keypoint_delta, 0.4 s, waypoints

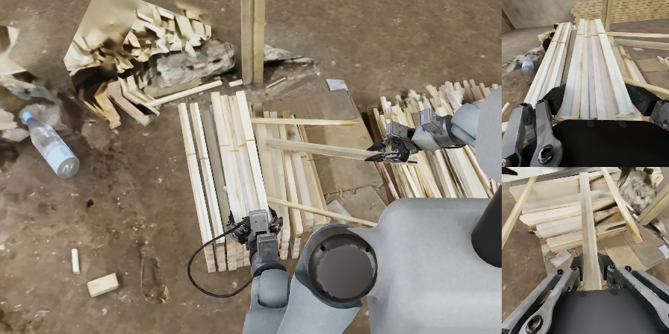R 317 1255 857, -69 70 17, 12 -12 99, 26. L -4 1238 681, -19 41 89, 98 4 18, 92. Camera 1507, 0 84 55, 100 0 0

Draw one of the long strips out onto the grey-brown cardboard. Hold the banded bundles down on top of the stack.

R540508472507497547507504495 L500500500462497494536501507
